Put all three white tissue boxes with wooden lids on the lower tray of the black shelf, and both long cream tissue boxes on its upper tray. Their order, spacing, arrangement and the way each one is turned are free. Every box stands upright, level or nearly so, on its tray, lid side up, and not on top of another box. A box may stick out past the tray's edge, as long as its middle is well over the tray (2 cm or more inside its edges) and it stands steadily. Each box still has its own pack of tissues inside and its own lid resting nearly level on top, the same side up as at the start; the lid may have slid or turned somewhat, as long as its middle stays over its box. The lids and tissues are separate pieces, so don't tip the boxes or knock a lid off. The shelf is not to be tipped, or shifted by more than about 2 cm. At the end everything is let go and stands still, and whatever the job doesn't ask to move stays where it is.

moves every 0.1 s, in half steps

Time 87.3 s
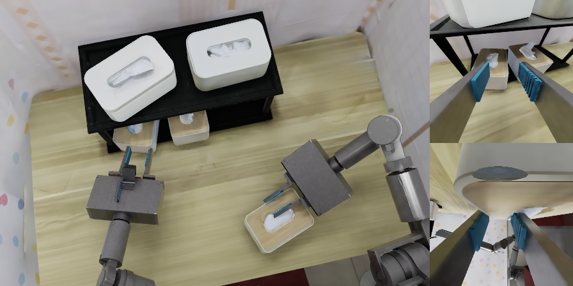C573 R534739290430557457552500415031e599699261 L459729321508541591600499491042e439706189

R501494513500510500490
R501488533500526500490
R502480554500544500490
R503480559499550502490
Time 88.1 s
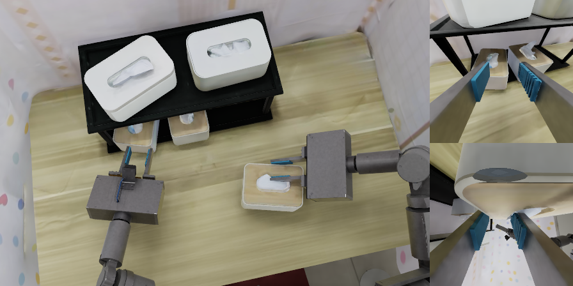C573 R535733312418557509489500401031e600704244 L459729321508541591600499491042e439706189

R499492551500554500490
R498498547500554500490e488502435
R494500546500552500490e489498439
R493500542500548500490
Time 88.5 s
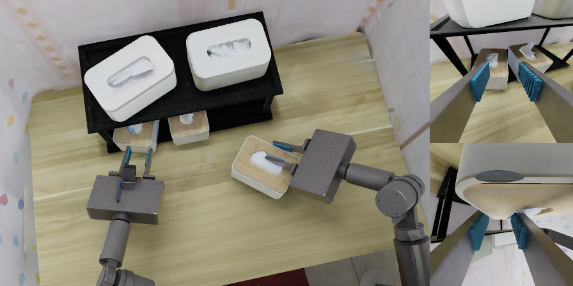C573 R535732323429557541450499414031e595703230 L459729321508541591600499491042e439706189

R494500538500546500490
R491498533502542501490e470486457
R490498528502538501490e501496471
R491500525501534498490
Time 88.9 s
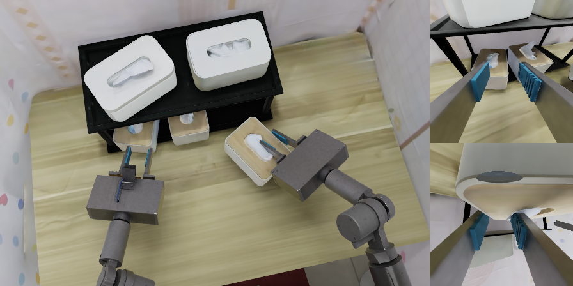C573 R533732330445556562425499434031e589701222 L459729321508541591600499491042e439706189

R491500525501532498490
R489498526502528499490e504500509
R486498529502526499490e503502521
R486502538501526498490
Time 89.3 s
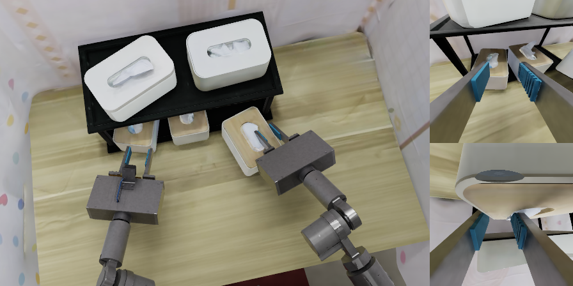C573 R530733335459557571413498451031e589701223 L459729321508541591600499491042e439706189

R482500543502528499490
R477504554502528499490e487498565
R475512562501524496490e484494583
R475518572503520497490
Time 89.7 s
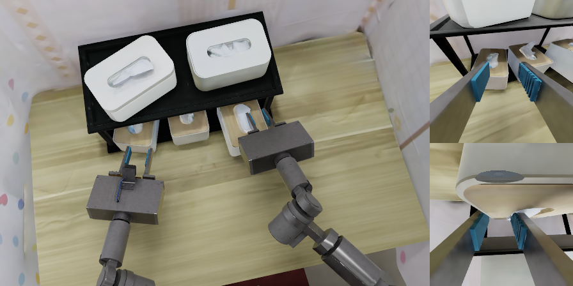C573 R525736348477557579404499472031e584699238 L459729321508541591600499491042e439706189

R472522580502518499490
R477520570502510501490
R484514560
R488516538e506484555
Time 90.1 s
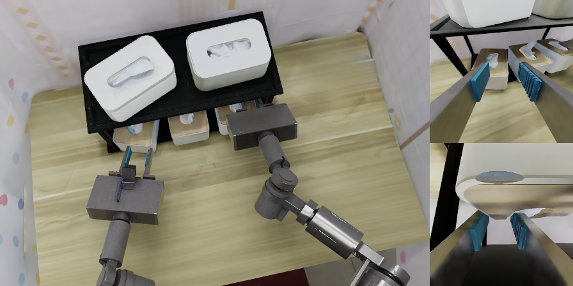C573 R521741362482556581402499479031e579694253 L459729321508541591600499491042e439706189

R492518521e511490542
R499514510
R501506502
R498502499501500498514
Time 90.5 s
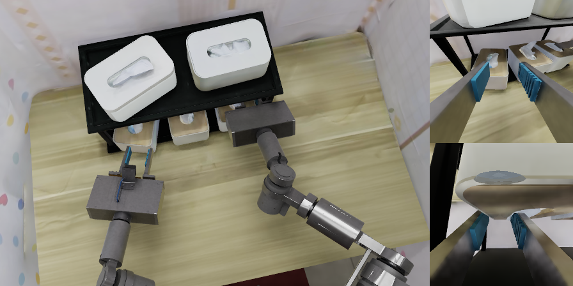C573 R521743364482556581402499479031e581693258 L459729321508541591600499491042e439706189

R498500499500500500511e504498509
R499498502500500500505e506500508
hold
hold
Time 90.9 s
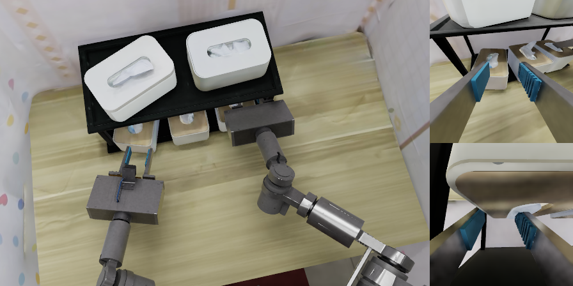C573 R520742364482556581402499479043e581693259 L459729321508541591600499491042e439706189

hold
hold
hold
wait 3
R501498496
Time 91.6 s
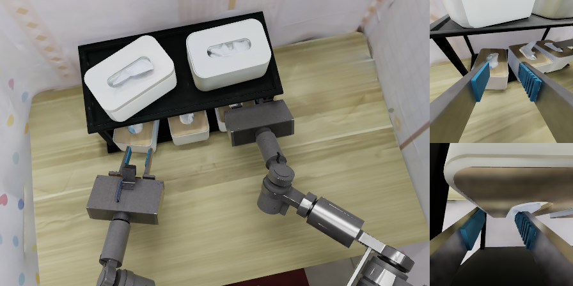C573 R520742364482555581402499479043e582693258 L459729321508541591600499491042e439706189

R502496494
R506484479
R510474463e529518483
R515458438e539524471
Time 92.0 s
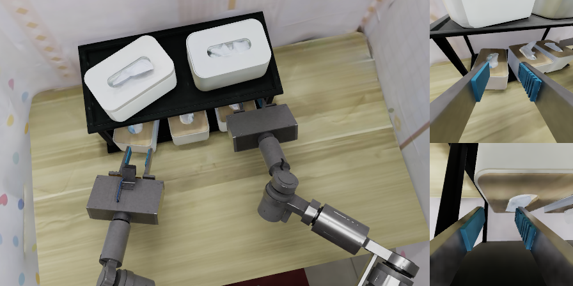C573 R522737358482555581402500479043e585696255 L459729321508541591600499491042e439706189

R522444419
R520450425
R515458436
R507480465e521506499
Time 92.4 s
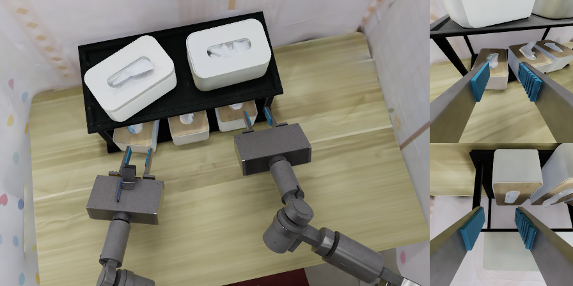C573 R525727343482556581402499479043e590700246 L459729321508541591600499491042e439706189

R502498492e524500527
hold
hold
hold
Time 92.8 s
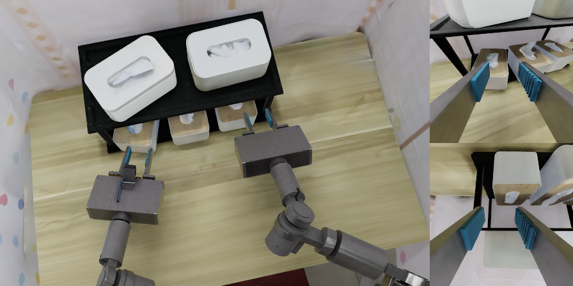C573 R525727343482556581402500479043e592700249 L459729321508541591600499491042e439706189

hold
hold
hold
hold
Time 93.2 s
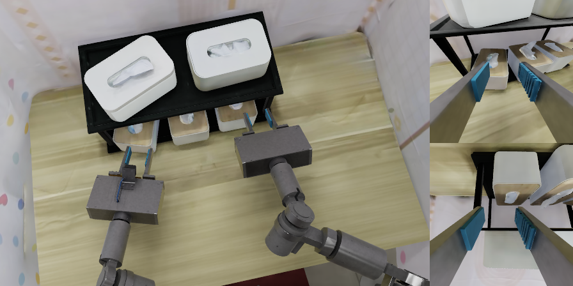C573 R525727343482556581402500479043e592700249 L459729321508541591600499491042e439706189

hold
hold
hold
hold
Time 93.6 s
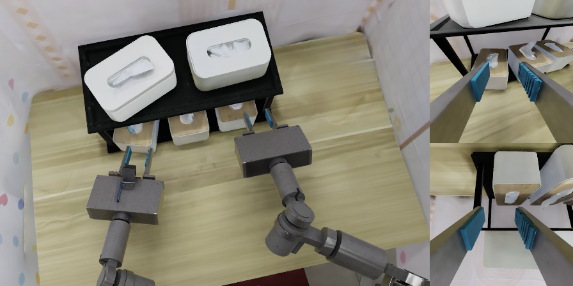C573 R525727343482556581402500479043e592700249 L459729321508541591600499491042e439706189

hold
hold
hold
hold
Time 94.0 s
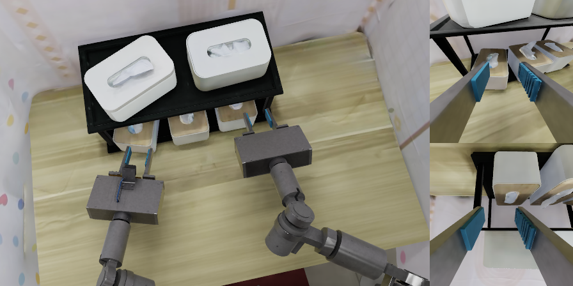C573 R525727343482556581402500479043e592700249 L459729321508541591600499491042e439706189

done
